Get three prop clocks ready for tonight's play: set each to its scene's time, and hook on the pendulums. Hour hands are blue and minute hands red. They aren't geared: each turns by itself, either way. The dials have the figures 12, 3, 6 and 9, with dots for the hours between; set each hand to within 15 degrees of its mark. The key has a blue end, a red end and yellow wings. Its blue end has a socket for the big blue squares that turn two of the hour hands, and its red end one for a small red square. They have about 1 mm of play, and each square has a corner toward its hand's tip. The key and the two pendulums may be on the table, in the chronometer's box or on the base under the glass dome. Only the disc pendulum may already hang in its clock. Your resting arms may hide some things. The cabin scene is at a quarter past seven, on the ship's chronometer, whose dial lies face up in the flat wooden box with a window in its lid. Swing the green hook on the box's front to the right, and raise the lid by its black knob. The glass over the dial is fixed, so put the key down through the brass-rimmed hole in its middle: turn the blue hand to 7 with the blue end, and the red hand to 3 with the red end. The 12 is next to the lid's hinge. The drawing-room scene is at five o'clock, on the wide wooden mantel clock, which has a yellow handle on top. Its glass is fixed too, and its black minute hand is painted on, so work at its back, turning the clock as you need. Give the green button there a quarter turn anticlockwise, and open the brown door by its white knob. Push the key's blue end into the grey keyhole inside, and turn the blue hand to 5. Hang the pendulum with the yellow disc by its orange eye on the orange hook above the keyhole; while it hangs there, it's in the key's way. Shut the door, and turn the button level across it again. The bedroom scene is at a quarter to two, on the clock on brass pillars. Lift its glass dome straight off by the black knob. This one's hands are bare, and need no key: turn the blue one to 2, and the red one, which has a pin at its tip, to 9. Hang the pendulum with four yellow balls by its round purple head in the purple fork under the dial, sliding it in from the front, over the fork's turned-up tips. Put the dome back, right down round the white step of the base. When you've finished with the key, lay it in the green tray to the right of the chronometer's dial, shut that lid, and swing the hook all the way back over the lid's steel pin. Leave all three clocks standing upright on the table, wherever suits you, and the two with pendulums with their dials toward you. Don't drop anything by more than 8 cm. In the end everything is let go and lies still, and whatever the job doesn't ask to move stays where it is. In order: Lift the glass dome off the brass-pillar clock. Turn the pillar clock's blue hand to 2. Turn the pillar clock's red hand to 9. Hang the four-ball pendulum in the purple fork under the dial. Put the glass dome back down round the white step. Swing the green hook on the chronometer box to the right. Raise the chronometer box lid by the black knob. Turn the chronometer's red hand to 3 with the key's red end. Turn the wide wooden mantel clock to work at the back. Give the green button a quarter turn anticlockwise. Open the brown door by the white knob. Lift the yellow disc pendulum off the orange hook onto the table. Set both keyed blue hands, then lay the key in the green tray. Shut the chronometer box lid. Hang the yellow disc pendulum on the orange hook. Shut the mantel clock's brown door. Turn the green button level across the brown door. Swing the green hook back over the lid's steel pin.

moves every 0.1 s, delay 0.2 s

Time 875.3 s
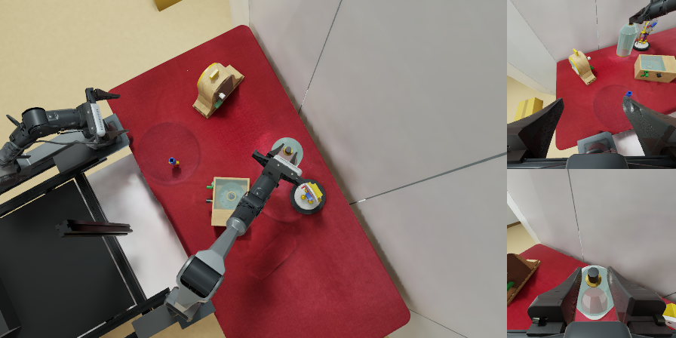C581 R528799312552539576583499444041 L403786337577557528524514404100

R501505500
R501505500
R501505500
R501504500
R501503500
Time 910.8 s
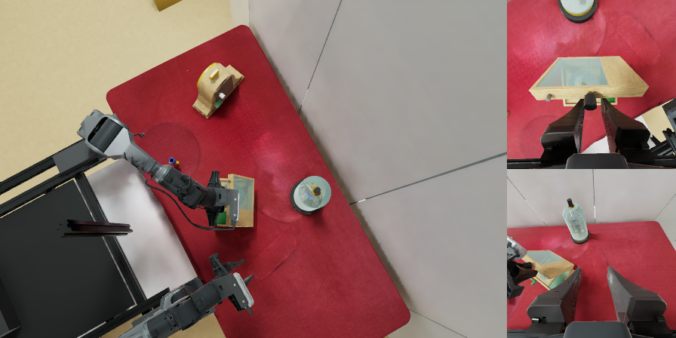C581 R495788224565566538548503412041 L479813273530595498495499400026

L540497502502501494500
L540500502502500494500
L540506502502500495500
L540510502502500496500
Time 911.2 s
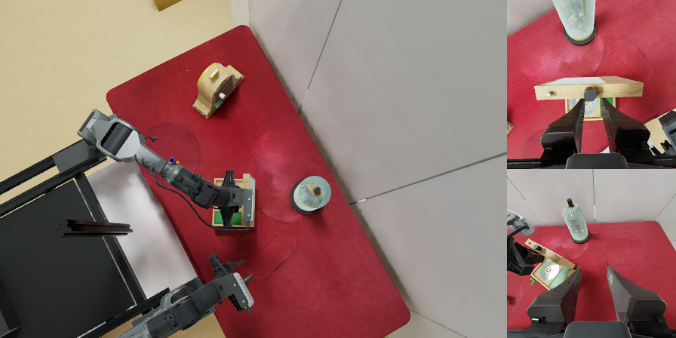C581 R495788224565566538548503412041 L492810272537593497495499400026

L527510502502500497500
L513508503
L490503501502500500515
L474500498501500499515
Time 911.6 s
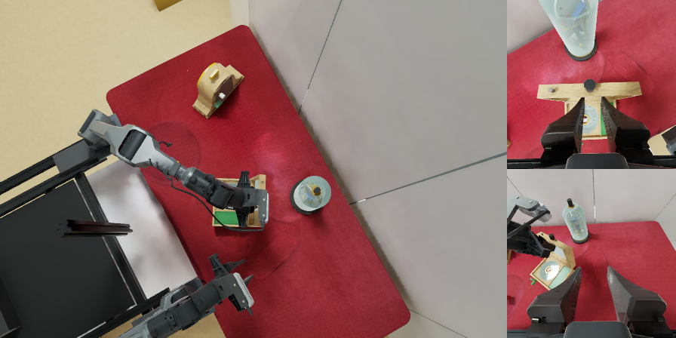C581 R495788224565566538548503412041 L501811272541591497495499400026

L476499498501500499507
L474497494500500498515
L473499494500501499515
L472501495500500499508
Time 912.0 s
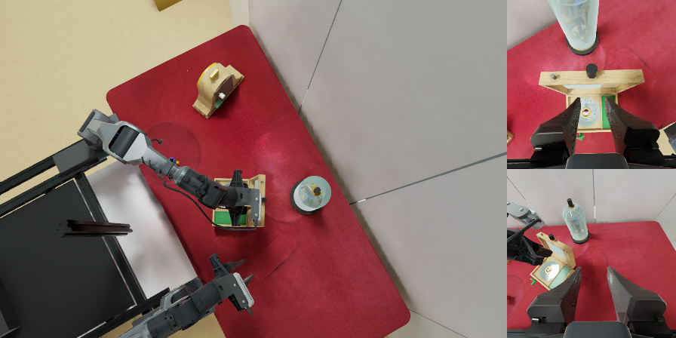C581 R495788224565566538548503412041 L495811273540592498495500400044

L482502496
L485502497500500499515
L486503498501500500515
L486504498501500500507
